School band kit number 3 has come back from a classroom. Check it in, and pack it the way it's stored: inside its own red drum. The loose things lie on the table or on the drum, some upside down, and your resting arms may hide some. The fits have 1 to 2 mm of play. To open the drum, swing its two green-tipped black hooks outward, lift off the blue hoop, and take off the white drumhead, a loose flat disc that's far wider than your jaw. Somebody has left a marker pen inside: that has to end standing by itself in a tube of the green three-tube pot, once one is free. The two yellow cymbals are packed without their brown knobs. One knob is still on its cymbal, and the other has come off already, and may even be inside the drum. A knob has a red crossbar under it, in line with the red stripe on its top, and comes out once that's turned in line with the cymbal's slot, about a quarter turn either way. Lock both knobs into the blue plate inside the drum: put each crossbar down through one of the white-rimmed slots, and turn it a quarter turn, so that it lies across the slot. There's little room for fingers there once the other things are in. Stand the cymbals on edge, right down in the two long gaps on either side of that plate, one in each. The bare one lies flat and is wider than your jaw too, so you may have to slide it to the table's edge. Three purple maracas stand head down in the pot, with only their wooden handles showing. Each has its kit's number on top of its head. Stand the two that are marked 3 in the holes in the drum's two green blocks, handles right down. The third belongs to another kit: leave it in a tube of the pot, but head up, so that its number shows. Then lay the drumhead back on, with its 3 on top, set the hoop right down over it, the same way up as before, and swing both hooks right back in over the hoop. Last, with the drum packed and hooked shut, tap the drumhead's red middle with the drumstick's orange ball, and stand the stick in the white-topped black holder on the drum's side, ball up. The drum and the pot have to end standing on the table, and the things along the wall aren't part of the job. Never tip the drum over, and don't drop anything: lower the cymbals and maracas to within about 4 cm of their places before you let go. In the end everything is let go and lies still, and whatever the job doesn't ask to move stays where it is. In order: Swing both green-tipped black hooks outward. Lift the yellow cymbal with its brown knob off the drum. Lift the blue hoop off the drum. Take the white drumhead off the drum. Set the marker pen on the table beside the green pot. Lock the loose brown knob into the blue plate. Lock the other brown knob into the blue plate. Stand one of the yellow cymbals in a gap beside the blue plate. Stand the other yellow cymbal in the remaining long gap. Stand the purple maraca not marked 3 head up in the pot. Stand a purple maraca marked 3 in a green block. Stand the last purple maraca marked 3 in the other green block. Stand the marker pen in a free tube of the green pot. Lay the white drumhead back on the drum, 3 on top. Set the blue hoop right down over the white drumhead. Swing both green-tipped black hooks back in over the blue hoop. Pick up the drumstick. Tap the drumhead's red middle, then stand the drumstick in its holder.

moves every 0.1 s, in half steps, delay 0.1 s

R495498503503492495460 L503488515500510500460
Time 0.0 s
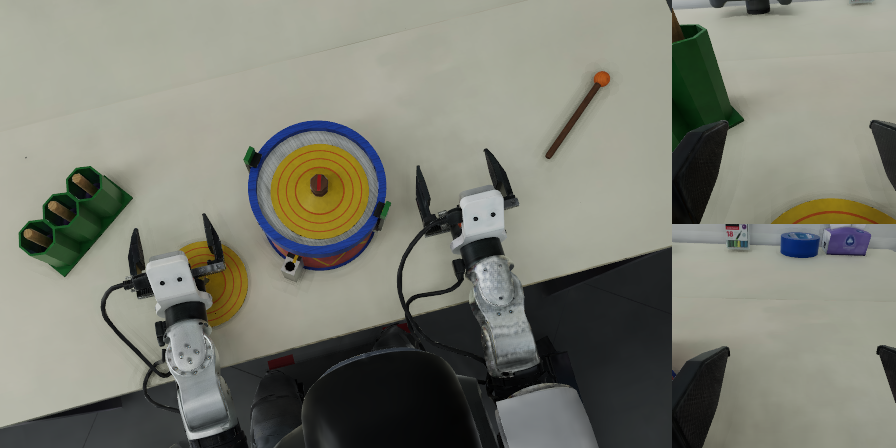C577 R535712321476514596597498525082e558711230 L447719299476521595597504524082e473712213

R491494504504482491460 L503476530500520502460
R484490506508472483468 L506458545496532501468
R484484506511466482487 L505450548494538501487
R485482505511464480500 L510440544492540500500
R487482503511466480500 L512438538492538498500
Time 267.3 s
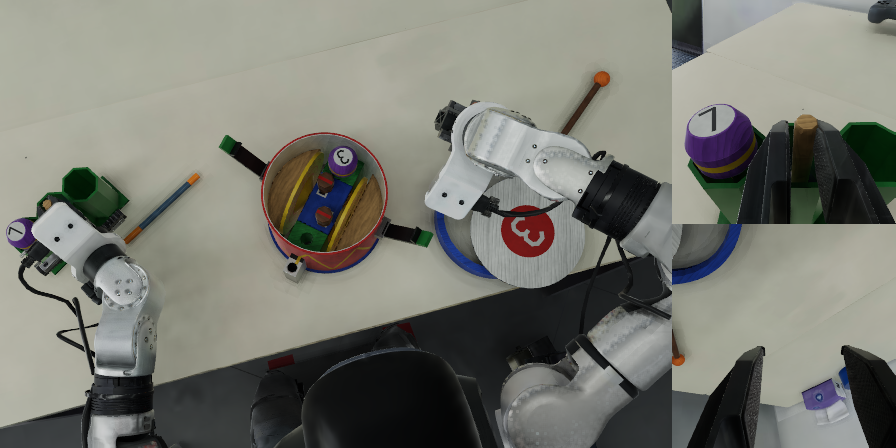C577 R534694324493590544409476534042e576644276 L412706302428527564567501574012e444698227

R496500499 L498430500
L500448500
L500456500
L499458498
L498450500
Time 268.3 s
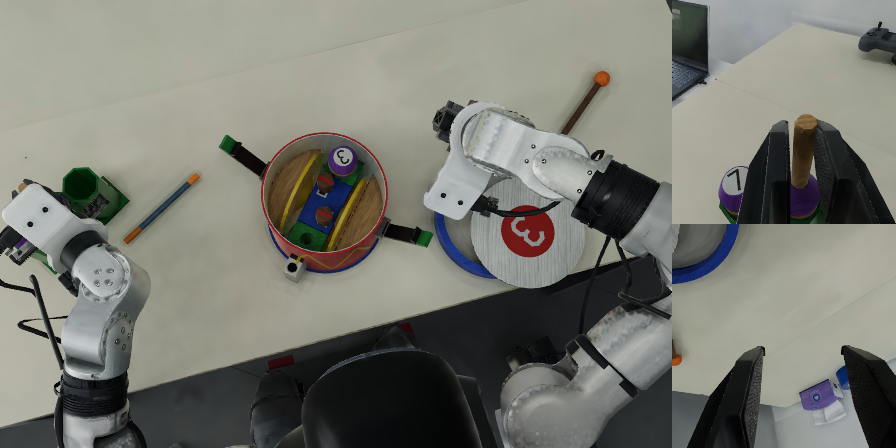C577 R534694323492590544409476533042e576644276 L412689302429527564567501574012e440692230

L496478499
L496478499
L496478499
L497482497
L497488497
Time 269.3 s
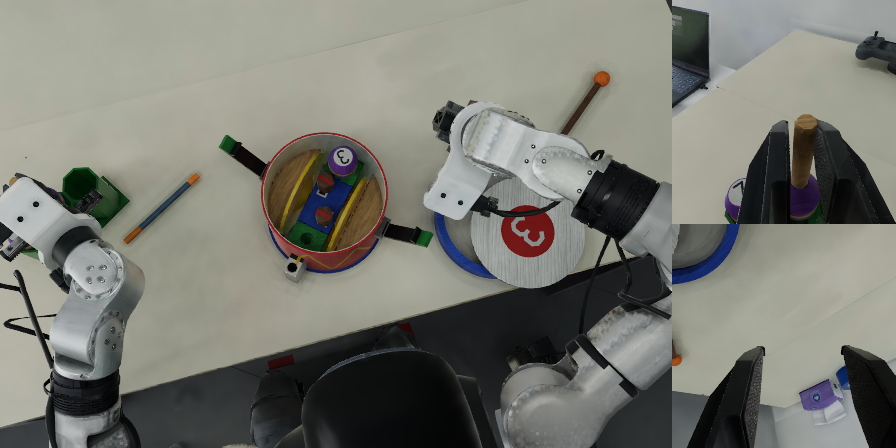C577 R534694323492590544409476533042e576644276 L412684302429527565567501574012e438689231

hold
hold
hold
hold
hold
R490492491494500507514 L506492508498504510490
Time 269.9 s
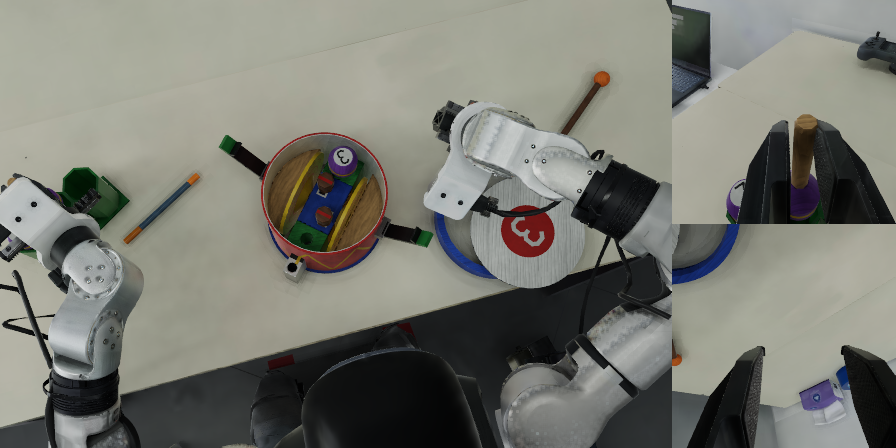C577 R534694323492590544409476533042e576644276 L411684302428527564567501574012e438689232

R477484484488500514514 L511484513497506520490
R466472479480500524508 L520480521494510534490
R459462482478500532500 L527478525493514539490
R458456488477498536500 L529474525491516545490
R457454492479496538500 L529476524491516545490
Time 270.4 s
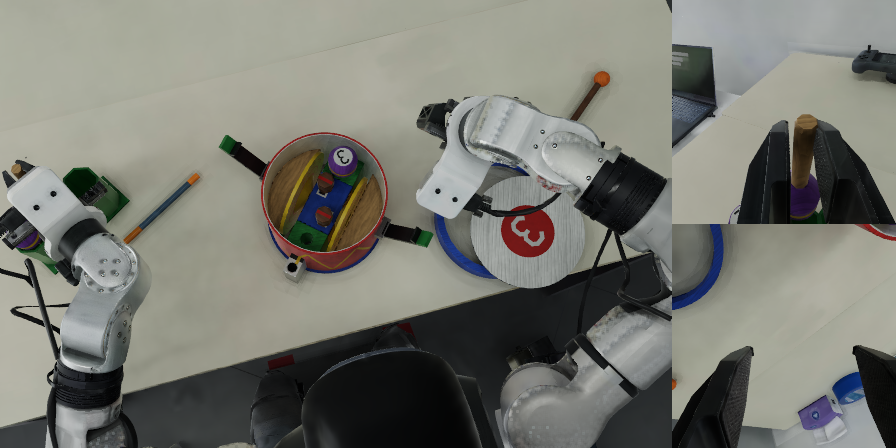C577 R529690321480592534413468537055e575644276 L414679306428515568570515570012e438687233

R462456495480492540500 L530476522491516547490
R466458494481492543500 L530476520491516545490
R473464492481490543500 L529476517493514546490
R476466490481490543500 L529476517493514546490
R482470488483490543500 L529476515495516546490
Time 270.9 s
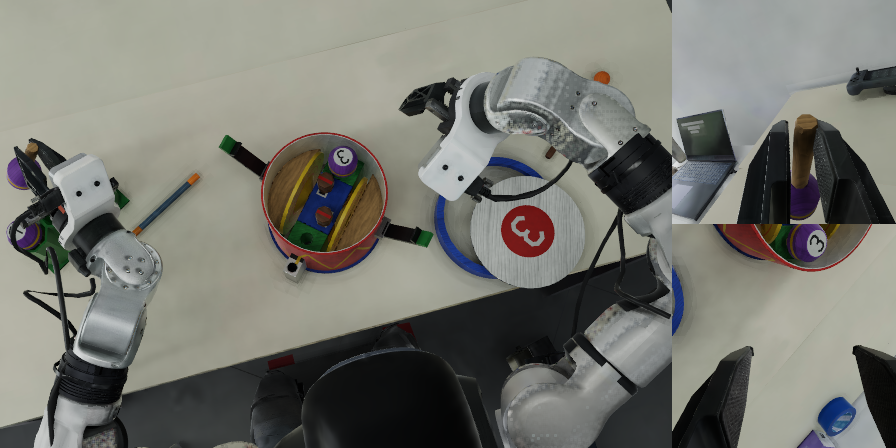C577 R522682320454587519423450540055e575645277 L420674310434497575567542561012e436684233

R485472484483488543500 L530474511495516546490
R489476477485488544500 L531476509495516546490
R492480473485486544500 L531478507495514546490
R498486467485486544500 L529478507495514546490
R500488465487486544500 L530478505495514546490
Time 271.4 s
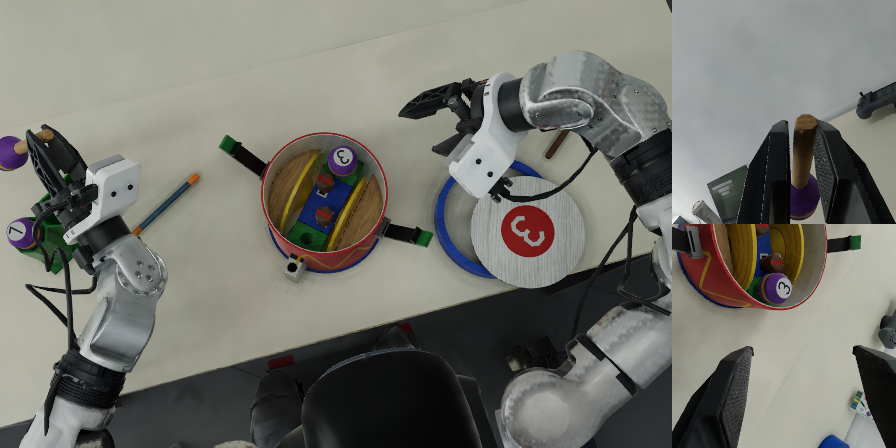C577 R520680315430571504437435543055e578649277 L426669312447480582555566551012e434679231

R504490466491488539500 L530478503497516547490
R504490468492490533500 L531480501497516547490
R499488479495492521500 L531480501497516547490
R498488491497496512500 L529484499495514546490
R497490497499500506500 L527486498495514546490
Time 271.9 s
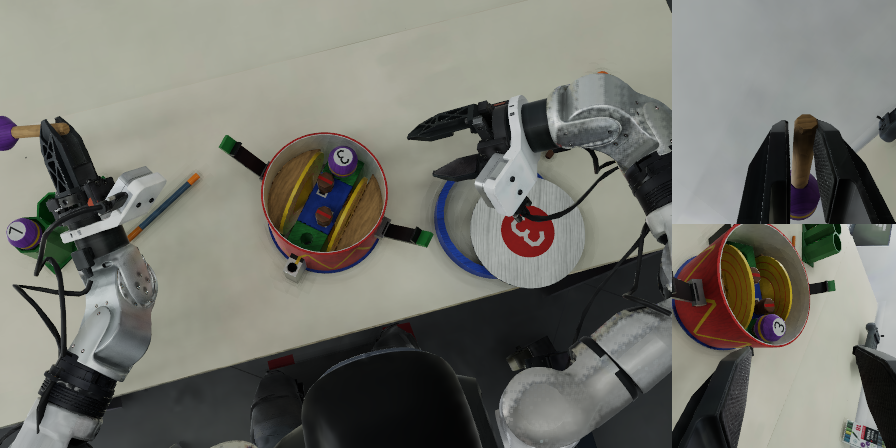C577 R521680309416554494449426543055e580652275 L432665312466467588535583544012e433674229

R500496498 L528486496497512545490
R500496498 L528488496497514545490
L528488494497512547490
L529488492497512547490
L527492492497512547490
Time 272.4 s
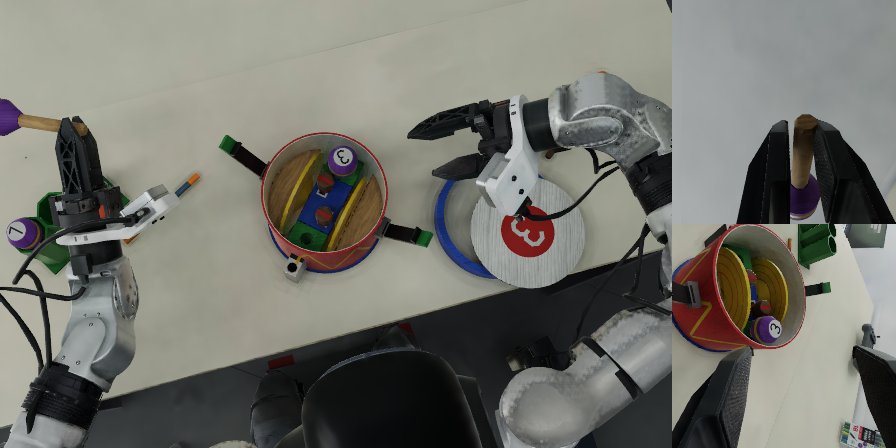C577 R521679309416553494450425544055e580652275 L438662311488462592509591539012e432668226

L529492492497514547490
L527494492497512547490
L525496492496510542490
L520498493497508536490
L516500494497508530490
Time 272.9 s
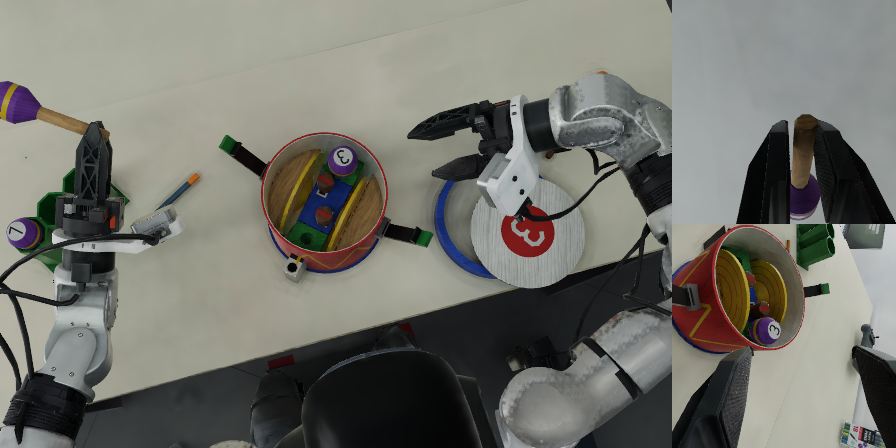C577 R521679309415553494450425544055e580652275 L445660309510463592483591538012e432663223

L514502495498506526490
L512502495498504526490
L512500495498504526490
L510500494499504522490
L505502497499502512490
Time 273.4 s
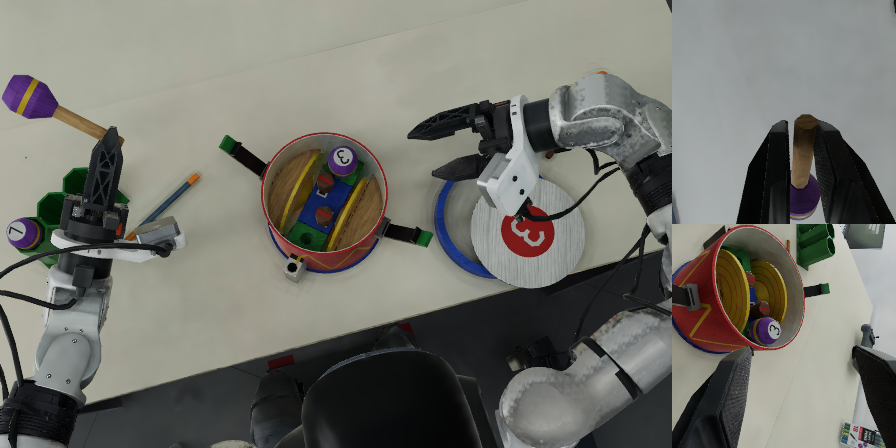C577 R521679309415553494450425544055e580652275 L448660307523468592467586538012e433660222

hold
L494502501
L493502502
L493502502
L494502501
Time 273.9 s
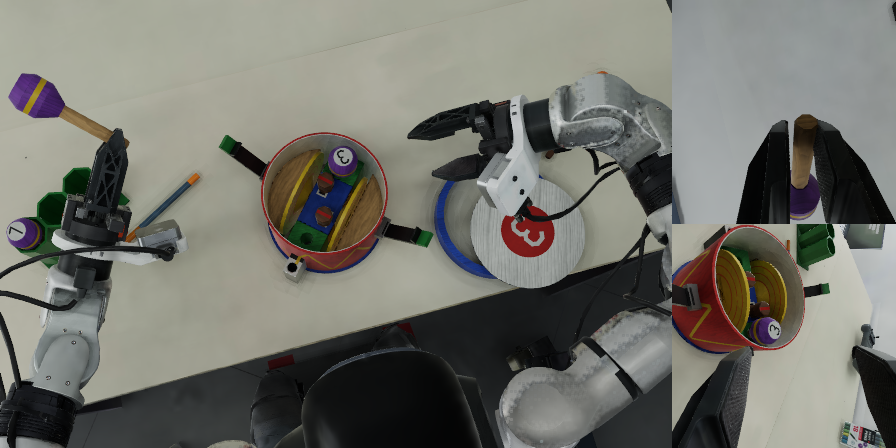C577 R521679309415553494450425544055e580652275 L449660307525469592464585538012e433659221

L496500501
hold
hold
L509500496498504516490
L520502493496508532490
L529502489497512545490
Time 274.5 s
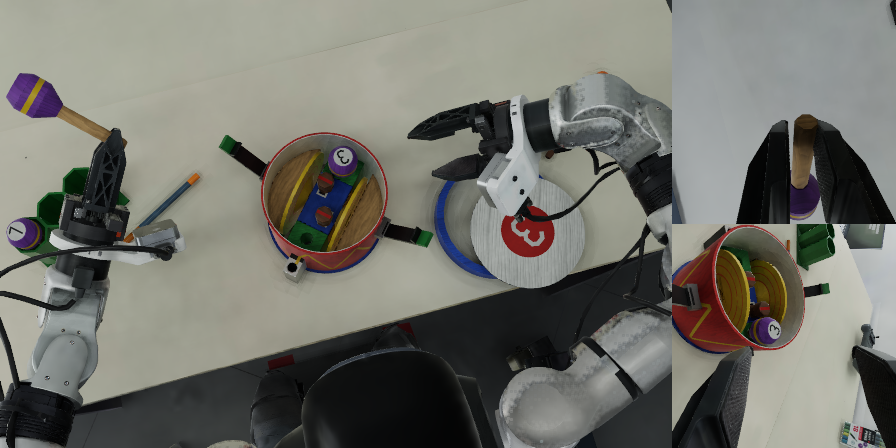C577 R521679309415553494450425544055e580652275 L449660307527471592460583538012e433659221

L534504488497512547490
L534506486497512547490
L536506486497512547490
L540506487497514547490
L540506487497514547490
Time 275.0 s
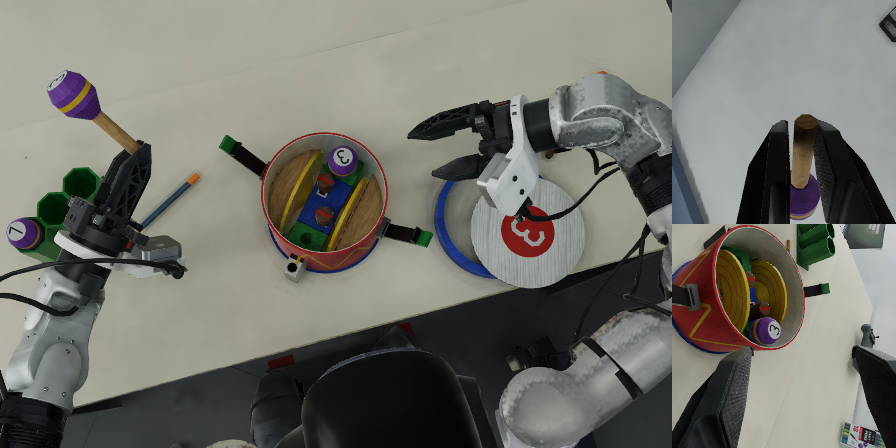C577 R521679309415553494450425544055e580652275 L455662304542485590438567540012e434655219

L538510487497514547490
L538512488497512547490
L540514489497512547490
L540514489497512549490
L540518489497510549490
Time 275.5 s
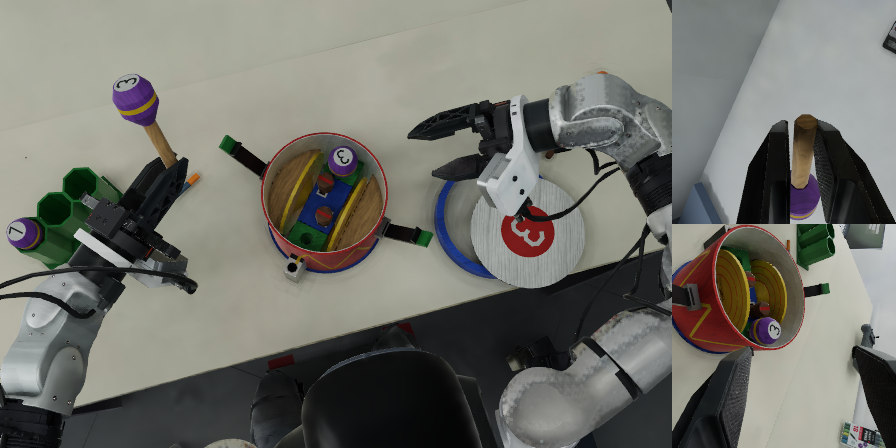C577 R521679309415553494450425544055e580652275 L463664301553504585423544546012e435652218

L537520490497510549490
L539522491497510549490
L539524491495510548490
L539528491495510548490
L539530493495510548490
